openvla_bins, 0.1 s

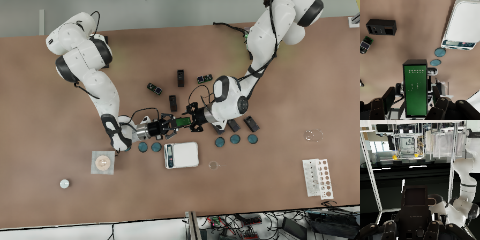R 2 13 1264, 94 -23 -27, -21 -97 10, 41. L 26 2 1238, -63 18 76, 20 98 -7, 62. Camera 1525, 0 -11 -99

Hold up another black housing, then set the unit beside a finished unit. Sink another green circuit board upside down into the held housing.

128 128 128 128 128 128 3 128 128 128 128 128 128 180
